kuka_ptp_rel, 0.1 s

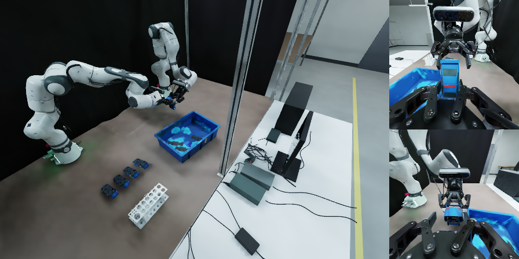R joints 43 24 15 -103 96 152 -121, 384 166 296, -4 90 -43, 100 4 -1, 78. L joints -2 -4 -15 -149 -93 115 142, 392 193 256, 1 -94 -34, -100 -1 0, 50. Camera 1220 -664 1020, -43 61 -67, 82 58 0

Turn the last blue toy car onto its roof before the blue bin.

R: PTP_REL {A1 -0.03, A2 -0.04, A3 -0.02, A4 -0.05, A5 -0.19, A6 -0.11, A7 0.28}
R: GRIP(73.9)
L: GRIP(9.8)
